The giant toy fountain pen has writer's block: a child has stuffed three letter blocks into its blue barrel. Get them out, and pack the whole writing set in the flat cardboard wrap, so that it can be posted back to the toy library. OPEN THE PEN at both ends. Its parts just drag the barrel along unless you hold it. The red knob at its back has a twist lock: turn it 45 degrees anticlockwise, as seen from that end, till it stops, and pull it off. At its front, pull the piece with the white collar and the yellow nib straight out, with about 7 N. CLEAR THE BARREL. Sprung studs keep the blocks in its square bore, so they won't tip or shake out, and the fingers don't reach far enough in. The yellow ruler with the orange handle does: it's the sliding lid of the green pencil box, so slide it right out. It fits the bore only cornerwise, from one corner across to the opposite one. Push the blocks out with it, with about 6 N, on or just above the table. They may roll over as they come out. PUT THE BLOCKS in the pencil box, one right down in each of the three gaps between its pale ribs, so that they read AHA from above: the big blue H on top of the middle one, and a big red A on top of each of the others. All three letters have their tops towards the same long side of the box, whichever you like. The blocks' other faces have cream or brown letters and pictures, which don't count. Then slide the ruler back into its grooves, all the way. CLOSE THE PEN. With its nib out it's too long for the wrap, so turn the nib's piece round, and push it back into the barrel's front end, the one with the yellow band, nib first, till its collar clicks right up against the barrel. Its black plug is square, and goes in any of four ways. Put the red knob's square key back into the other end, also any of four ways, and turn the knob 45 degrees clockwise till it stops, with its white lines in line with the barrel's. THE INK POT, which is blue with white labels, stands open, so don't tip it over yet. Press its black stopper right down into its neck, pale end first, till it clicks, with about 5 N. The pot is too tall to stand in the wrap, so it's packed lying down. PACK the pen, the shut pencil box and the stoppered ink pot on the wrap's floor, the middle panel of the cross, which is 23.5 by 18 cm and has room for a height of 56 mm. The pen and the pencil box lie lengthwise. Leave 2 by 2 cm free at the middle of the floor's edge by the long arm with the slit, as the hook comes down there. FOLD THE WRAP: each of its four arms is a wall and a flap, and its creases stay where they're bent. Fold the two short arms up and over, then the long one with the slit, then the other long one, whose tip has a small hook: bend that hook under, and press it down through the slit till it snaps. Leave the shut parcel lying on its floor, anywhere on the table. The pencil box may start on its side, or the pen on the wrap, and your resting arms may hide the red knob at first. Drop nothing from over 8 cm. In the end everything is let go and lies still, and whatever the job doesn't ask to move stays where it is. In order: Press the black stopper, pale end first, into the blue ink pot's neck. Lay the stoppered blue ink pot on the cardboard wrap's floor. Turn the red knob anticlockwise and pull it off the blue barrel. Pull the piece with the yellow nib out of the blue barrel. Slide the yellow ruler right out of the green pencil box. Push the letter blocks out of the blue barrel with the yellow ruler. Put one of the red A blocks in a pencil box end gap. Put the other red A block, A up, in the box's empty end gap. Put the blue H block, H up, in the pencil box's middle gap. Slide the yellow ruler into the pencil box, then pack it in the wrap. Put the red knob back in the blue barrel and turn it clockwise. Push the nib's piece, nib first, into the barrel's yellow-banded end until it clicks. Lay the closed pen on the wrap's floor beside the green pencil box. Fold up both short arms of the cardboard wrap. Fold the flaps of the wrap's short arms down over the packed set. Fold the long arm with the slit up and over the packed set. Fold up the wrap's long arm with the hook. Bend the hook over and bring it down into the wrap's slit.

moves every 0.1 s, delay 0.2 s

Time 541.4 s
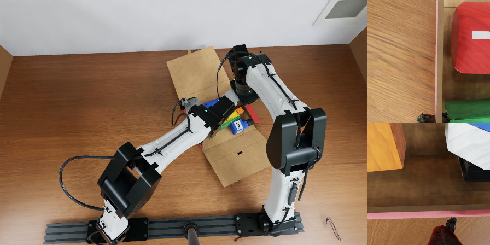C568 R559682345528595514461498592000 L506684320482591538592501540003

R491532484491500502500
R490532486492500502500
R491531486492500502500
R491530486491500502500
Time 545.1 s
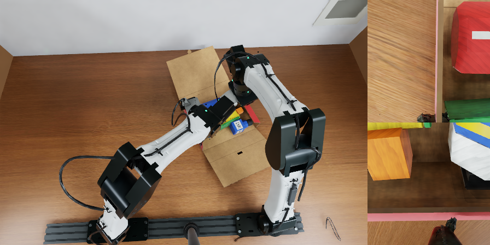C568 R557681344527595513461498592000 L506684320482591538592501540003

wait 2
R499506499
R499512497499500500500
R498518492496500500500
R498524487493499501500
R497530485491499501500
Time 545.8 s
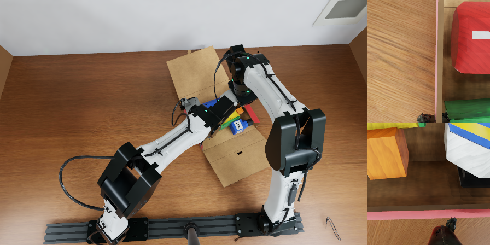C568 R557681345527595514461497592000 L506684320482591538592501540003

R496535485491499502500
R496533487492499502500
R496532485491500502500
R496532484490500501500
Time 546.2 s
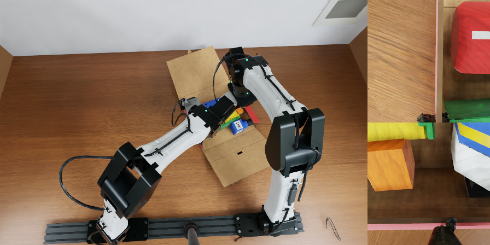C568 R557683344527595513461498592000 L506684320482591538592501540003

R497531484490500501500
R496531484490499501500
R497525488493499501500
R498518492495499500500
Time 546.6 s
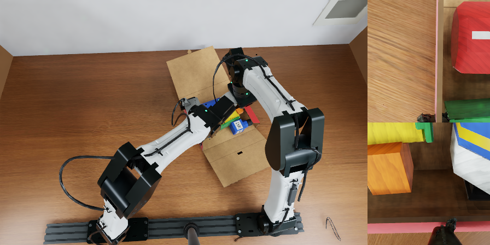C568 R557683344527595513462498592000 L506684320482591538592501540003

R499514495497499500500
R499509498499499499500
R499509497
R500509496
R501510495
R501510495
R501510495
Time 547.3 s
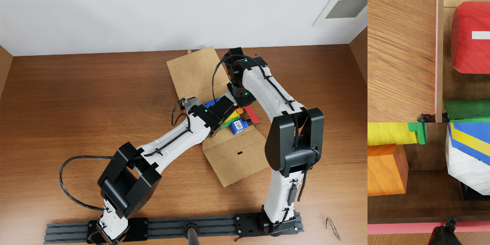C568 R556683344527595515461497592000 L506684320482591538592501540003

R501510495
R501510495
R501510495
R501510495
R501510495
R501509494497500500500
R500509494497500500500
R500509494497500500500
R500508494497500500500
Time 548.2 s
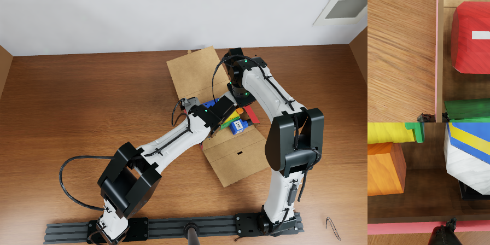C568 R556683345528595515461497592000 L506684320482591538592501540003

R499508495497500500500 L500501500500500500528
R499508495497500501500 L500501500500500500528
R499508495497500501500 L500501500500500500515
R499508495497500501500
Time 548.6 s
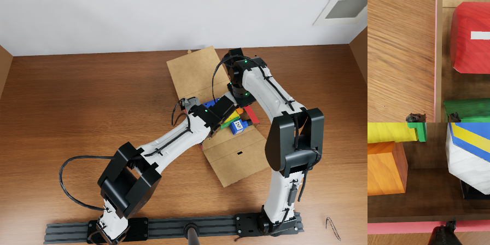C568 R557683344528595515461497592000 L506684320483591538592501540029

R499508495497500501500
R499508495497500501500 L499502499
R505492498498500501500 L496482499500500500500
R511476500500501500500 L492462499501500499500
R512481503499506509500 L492470499498510503500
R512487511500511517500 L494485499494520507500
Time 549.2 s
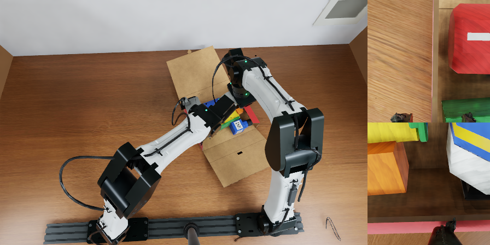C568 R557683342529595512461501592000 L506681319482591537592502539030

R514490513500514524500 L491499497490527513494
R512495511499514527500 L490506494487531516494
R508499510498514528500 L491505496488533516492
R507502509497514529500 L491506496488534516495
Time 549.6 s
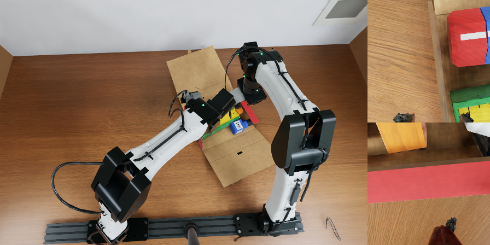C568 R564679343515599508473496596000 L505675319484592536598510519024

R506505509497514530500 L489508495487534517494
R507505509497514530500 L489508495487534517500
R506504510497514530500 L489509496487534516494
R505503511497514530500 L489511495486535517500
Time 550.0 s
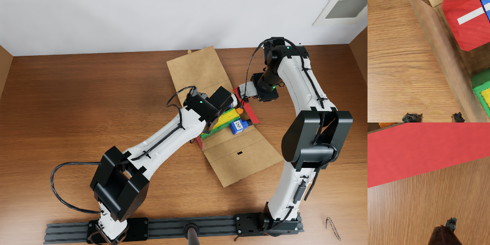C568 R569679344490599504489495599000 L503675318482593532596523486016

R503503511497515530500 L488511495486535518495
R503503511498515530500 L489511497487534518500
R504516508498512525500 L489512497487534518500
R506528506498508521500 L489514497487534519500
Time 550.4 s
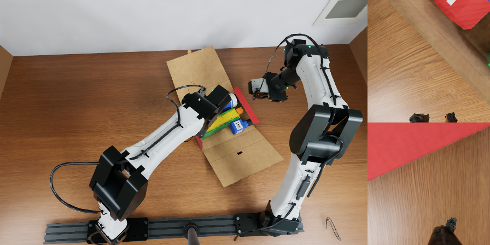C568 R572680344465594503505499600000 L500674317479593529582533453009

R497536502498505514500 L491514496487535519500
R488542499497502510500 L494513496487535519500
R482529496498500507500 L492514494490529516495
R481515497500500505500 L489515494492522513495
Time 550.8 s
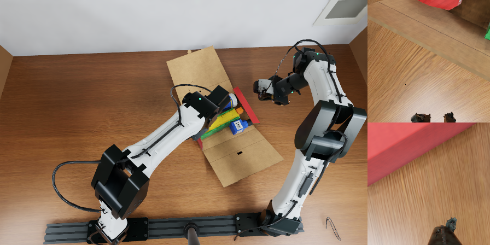C568 R574688345454588506512500599000 L499675316476593526557536426009

R485505501501500504500 L490525493493514512500
R492496506502501503500 L493535493493508511500
R497492508503501503500 L495527496495504508500
R498492508504501503500 L496520497495502506500
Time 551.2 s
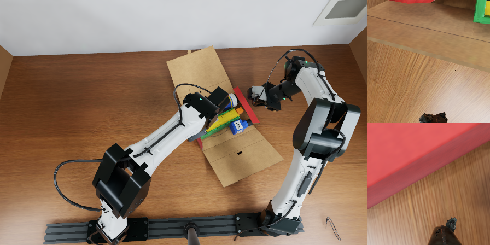C568 R570694343452588504511502599000 L498677316474593527541536416000

R498492508504501503500 L495515496496501505500
R498492508503501503500 L496513497497501505500
R498492507503501503500 L496513497497501505500
R498492507503501503500 L496513497497501505500
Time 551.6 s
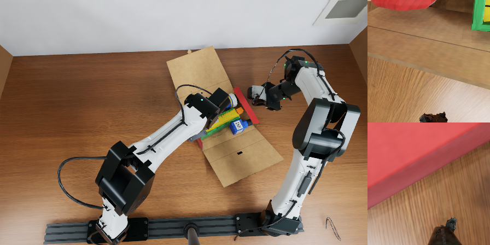C568 R570694344452588504511501599000 L499679316473593526540535415000

R498492507503501503500 L496513497497501505500
R498492507503501503500 L496513497497501505500
R498492507503501503500 L496513497497501505500
R498492507503501503500 L496511497497501504500
R499492507503501502500 L497507497498500503500
R500493506 L498503498
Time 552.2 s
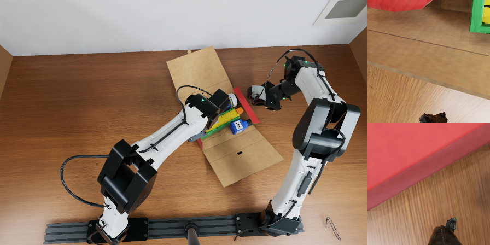C568 R570694344451587505511501599000 L498681316471593524538535414000

R501494506 L498502498
R501494505 L499502498
R501494505 L499502498
R502495505 L499502498
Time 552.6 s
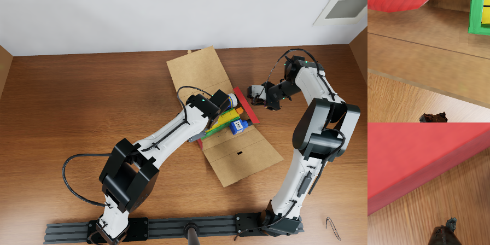C568 R569693344450587505512501599000 L498682316471592524538535414000

R502495505 L499501498
R502494505 L499502498
R502494505 L499502498
R502495505 L499501498
R502495505 L499501498
R501495505 L499502498
R502493506 L499502498
R502492508503501499500 L499502498
R502492508503501499500 L499501498
R502493506 L499501498
R502493505 L499502498
R502494505 L499502499
R501495504 L499502499
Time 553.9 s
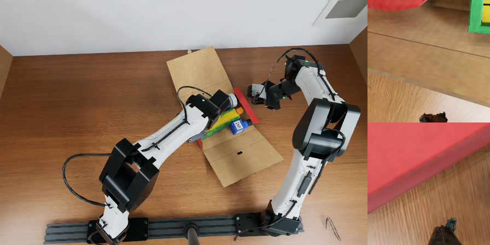C568 R569693345450587506512500599000 L498682316470592524538535414000

R501496503501500500500 L499502499
R501496502 L499501499
R501496502 L500501499
R501496503
R501496503
R501496503
R501496503
R501496503
R501497503
R501498502
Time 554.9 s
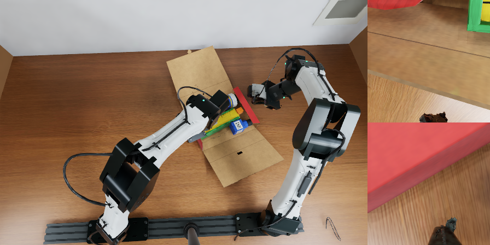C568 R569693345450587507512499599000 L498682316470592523538534414000

R501498501
R501498501
R501498501
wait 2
R495499499 L507501503
R490500496 L515502506
R487500494 L523504506499501498500
R484500491 L526506505498501496500
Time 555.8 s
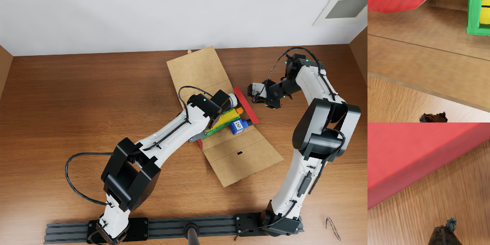C568 R569692346451587508512498599000 L500682317470592524537534414000

R486502490 L526507504499500493500
R489504491 L527509504500500490500
R493505492 L525509502499500492500
R495505492 L525509501497500494500
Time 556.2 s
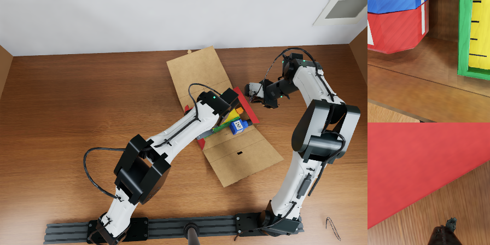C568 R566691346451587508512497599000 L505683319471592525537535414000

R495505493 L523509500496500495500
R495504493 L522512499496500496500
R495504493 L519515496495500497500
R495504493 L517519495494500498500
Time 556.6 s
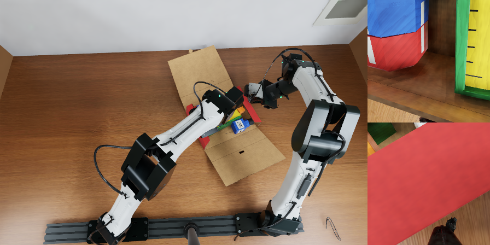C568 R566691345451587508512497599000 L510683321472593524537534414000

R495504493 L516523494493500498500
R495504493 L514525493493500499500
R495504493 L511528491493500499500
R495504493 L509532490492499499500
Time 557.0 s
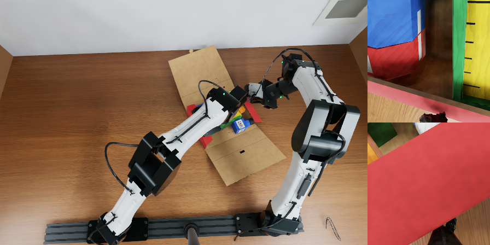C568 R566691345451587508512497599000 L511685321468592522536534413000

R495504493 L508532489492499499500
R495504493 L507530489492499499500
R496504494 L508523491494500498500
R496504495 L508518493495500498500
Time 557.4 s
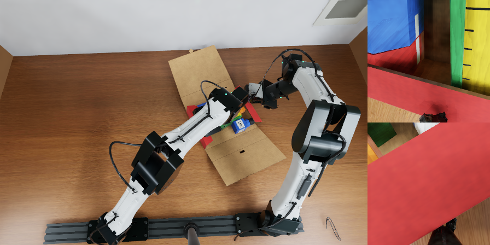C568 R566691345451587509513496599000 L511685321467592523536535413000

R496504495 L508515495496500498500
R496504495 L508512496497500498500
R496504496 L507512496496500498500
R496504496 L506509497497500497500
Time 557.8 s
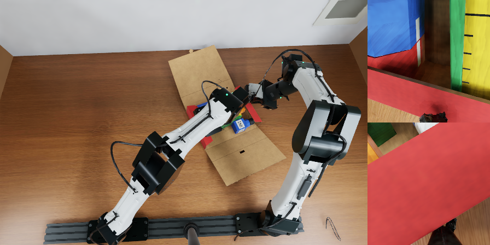C568 R566691345451587510513497599000 L512685322467591524536535414000

R496504496 L505506497498500497500
R496503496 L504504498
R496503496 L504501499499500498500
R496504496 L504500499
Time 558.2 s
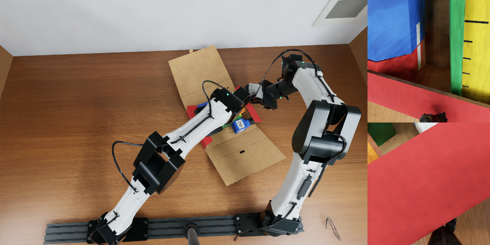C568 R566691345451587509513497599000 L512686322467592524536535414000

R496504496 L504501499
R496503496 L504502499
R496503497 L504502499
R497503497 L504502499
R497502497 L503503498
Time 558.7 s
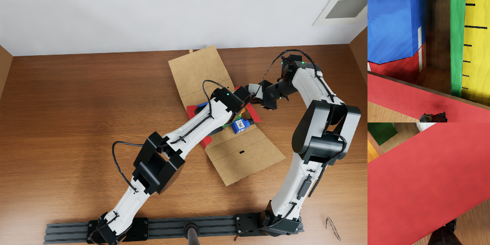C568 R566691345451587509513497599000 L513685322468592524536536414000

R497502497 L503503498
R497502497 L502503497
R497502497 L502503498
R497502497 L502503498
R497502497 L502503497
R497502498 L502503498
R498502499 L502503498
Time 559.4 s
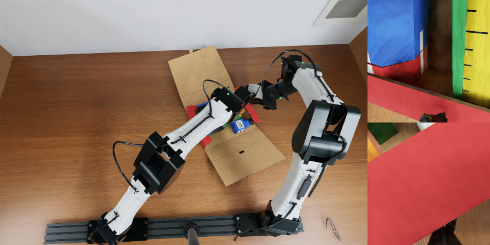C568 R565691345451587508513498599000 L513685323468592525536536414000

R499502499 L502503498
R499502499 L502503498
R499502499 L502503498
R499502499 L502503497
R499502499 L502503497
R499502499 L501503497
L501502498
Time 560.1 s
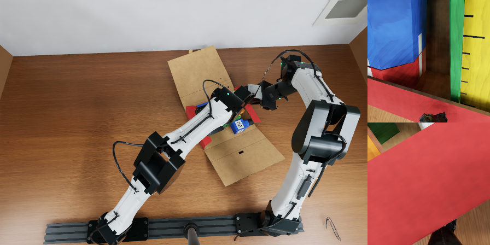C568 R565692344451587508513498599000 L513685322469592524537535414000

L500502498
L501502498
L501502498
L501502498
L501502498
L501502499
L501502499
L501502499
L501502499
R513489506 L501489500
R526478511500501500500 L501476501499500501500
R528455515506501499500 L502472511499498496500
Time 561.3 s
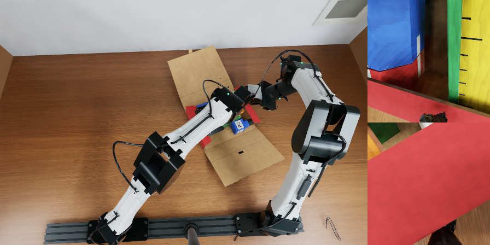C568 R565691342450587505512501599000 L513685322468592523536534413000

R527439513511502497500 L501475520500496490500
R525451496510508500500 L499485521498492483500
R524460485512514503500 L495491521496489479500
R527472468512521506500 L497496521494489476500
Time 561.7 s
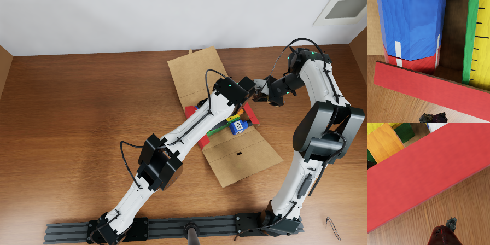C568 R567679342448585504513504599000 L515675326475594523542532415000

R530482459510526509500 L503494521495489473500
R529488452508528511500 L507493518495489471500
R528489452508529511500 L507492515495489470500
R527489452509528511500 L504506509493492478500
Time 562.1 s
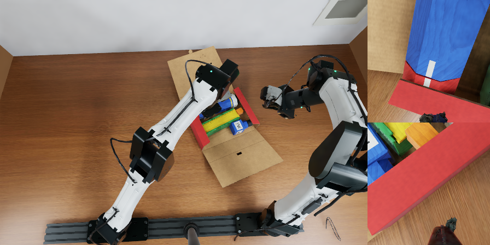C568 R574675328444579525534495594000 L514677335495598518558518420000

R527490452509528512500 L502515506492494484500
R527491452510527511500 L503509502496497489500
R527491453511527510500 L502507499499499492500
R526492453511526510500 L499510496498499495500
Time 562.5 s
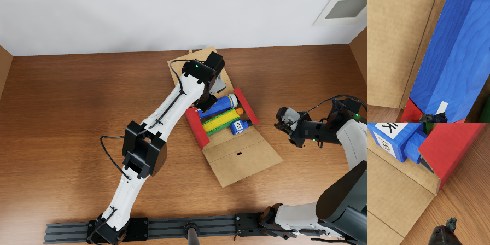C568 R580674309445569547561495579000 L516682340511598514566503425000

R525492454510526510500 L497505496499499496500
R522500459509523510500 L499497496500500497500
R521507464509520508500 L501496495
R517523477507511502500 L501496496
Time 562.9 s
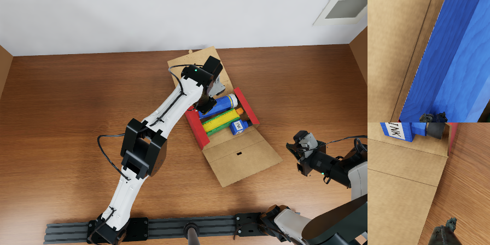C568 R586674292453558566583503556000 L516686339513598513566502425000

R515537486505504496500 L499496497
R510541493503501496500 L499496497
R508538495501501497500 L499496497
R505531498 L499496497
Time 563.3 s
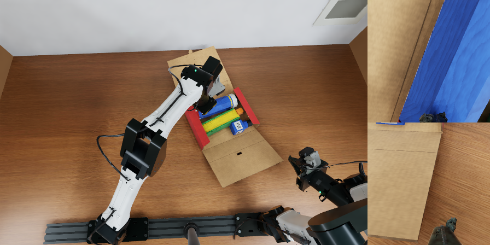C568 R588684286457553573587505548000 L516686339513598513566502425000

R504526499500500498500 L499496497
R505513499501501498500 L499496497
R508504500502501496500 L499496497
R510500501502501495500 L499497497
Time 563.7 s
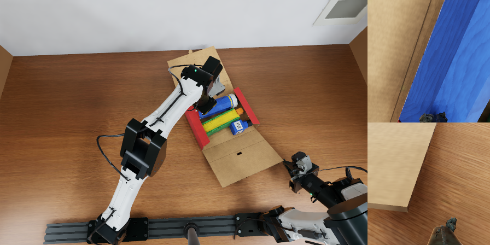C568 R588693286456553573587505549000 L516686339513598514566502425000

R510500500502501495500 L499497498
R510500500501501495500 L499497498
R510500500501501495500 L500497498
R510500500501501496500 L500497498
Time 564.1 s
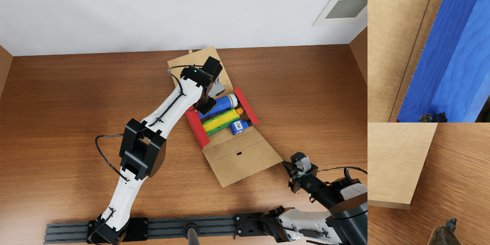C568 R588692286456552573587504549000 L516686339514598513566501425000

R510500500501501496500 L500497498
R510500500501501495500 L500497498
R511501500501501495500 L500497498
R511501500501501495500 L499497498
R510501500501502495500 L499497498
R510501500501502496500 L500497498
R510500500501502496500 L500497499
R510500500501502496500 L500497499
R513500500501502495500 L499497499
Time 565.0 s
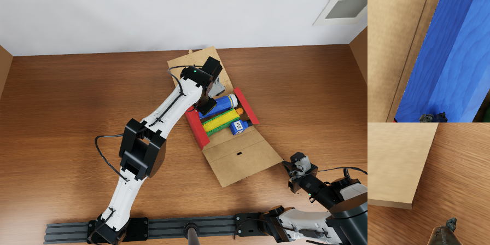C568 R587692286457552574587503549000 L516686338514598513566500425000

R516500499501502494500 L499497499
R515500500501502494500 L499497499
R515500500501502494500 L500497499
R515500500501502495500 L500497499
R515500500501502495500 L499497500
R512500500500502495500 L499497500
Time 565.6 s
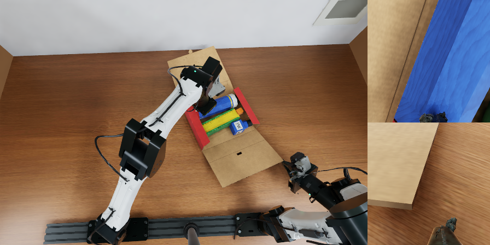C568 R587692286457552574587503549000 L516686338514598513566500425000

R509500501500501496500 L499497500
R509500500500501497500 L500497499
R510500500500502497500 L500497499
R511500500501502496500 L500497499
R511500500500502496500 L499497500
R511500500500502496500 L499497500
R511500500500502496500 L500497500
R511500500501502496500 L500497499
R511500500501502496500 L500497499
R511500500500502496500 L500497499
R510500500500502496500 L499497500
R511500500500502496500 L499497500
R511500500500502496500 L500497500
R511500500500502496500 L500497499
R515501500501502494500 L500497500
R519501500501503493500 L499497500
R521501500500503492500 L499497500
R520501500500503493500 L499497500
R519501499500503493500 L499497500
R519501499500503493500 L499497500
R518501499500503494500 L499497500
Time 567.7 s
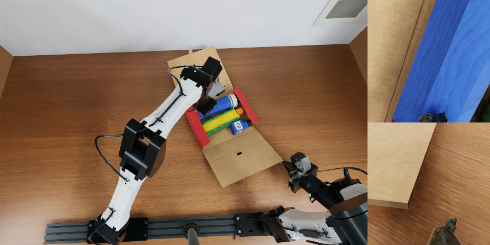C568 R588692286457552574587502549000 L517686338515598512566500425000

R517501499500503494500 L499497500
R514500500500502495500 L499497500
R511500500500501496500 L499497500
R507500500499501497500 L499497500
R506500501500500497500 L500497500
R507500500 L500497501
R508500500500501497500 L500497501
R508500500500501497500 L500497501
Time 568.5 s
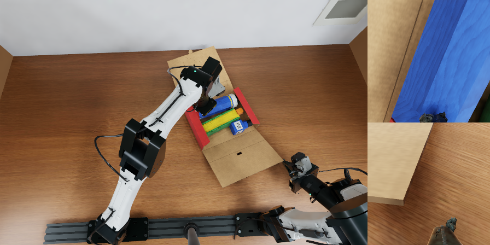C568 R588693286458552574587501549000 L516686338515598512566499425000

R508500500500501497500 L500497501
R508500500500501497500 L500497501
R508500500500501497500 L500498501
R508500500500501497500 L500498501
R508500500500501497500
R508500500 L500499502
R507500500
R507500500 L501499501
R507500500 L501499502
R507500500 L500499502
R507500500 L500499502
R506500501 L501499502
R504500501
R502501500 L500499502
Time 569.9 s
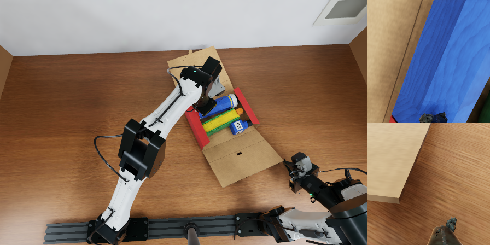C568 R589692286458552574587500549000 L516686338515598512566499425000

L501499502
L501499502
L501499502
L500499502
L500499502
L501499502
hold
L501499502
